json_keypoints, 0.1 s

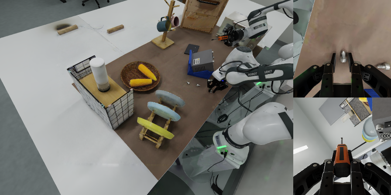R 437 -58 241, 31 95 10, -59 27 -76, 25. L 268 190 17, -3 0 -100, 89 46 -2, 30. Camera 254 958 743, 34 -44 -83, -72 -69 8
{"right": {"points": [399.6, -171.8, 229.4, 450.0, -64.4, 258.1, 423.5, -52.2, 223.9]}, "left": {"points": [271.7, 190.3, 136.7, 290.7, 201.9, 16.1, 246.1, 178.8, 17.3]}}

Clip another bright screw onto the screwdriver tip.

{"right": {"points": [399.8, -169.5, 230.9, 438.6, -57.4, 251.9, 436.3, -54.7, 231.9]}, "left": {"points": [269.7, 196.2, 127.2, 278.4, 200.5, 7.1, 260.5, 191.4, 7.2]}}
